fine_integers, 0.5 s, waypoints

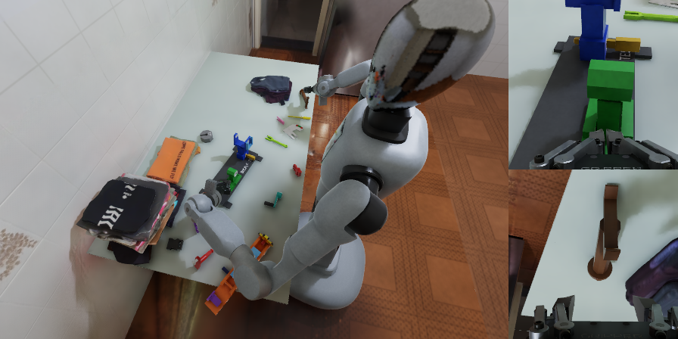R 285 -738 113, 39 -68 -62, 87 50 0, 59. L 478 15 46, 2 -82 -58, -100 -2 0, 4. Camera 134 540 1041, 21 -53 -82, -93 -38 0
28521,-73772,11254,11530,19962,-5550,5886,47766,1478,4560,16650,-16303,8611,395

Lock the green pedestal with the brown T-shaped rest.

28036,-72209,9283,11812,19826,-5691,4650,47667,3709,6096,16643,-16285,8597,396
